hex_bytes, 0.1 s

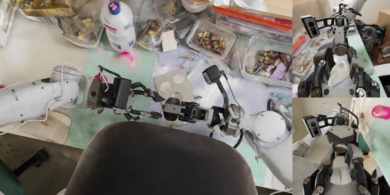R 50 894 156, -98 0 21, 3 98 17, 27. L 34 894 157, 98 -1 -20, -20 18 -96, 28. Camera 1100, 0 98 20, 100 0 0

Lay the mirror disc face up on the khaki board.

800800800800800800DFB80D7FC80A800800800E55
